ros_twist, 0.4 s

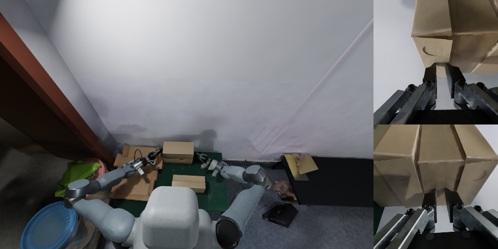R 563 -103 117, 52 85 4, -5 -1 100, 14. L 562 157 154, 65 -76 3, 4 0 -100, 13. Camera -42 -33 1224, 63 0 -77, 3 -100 2

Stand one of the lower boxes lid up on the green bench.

right_twist: {linear: {x: 0.008, y: -0.028, z: -0.008}, angular: {x: -0.02, y: -0.01, z: -0.01}}
right_gripper: {position: 0.015}
left_twist: {linear: {x: 0.008, y: 0.024, z: 0.004}, angular: {x: 0.02, y: 0.00, z: -0.01}}
left_gripper: {position: 0.014}
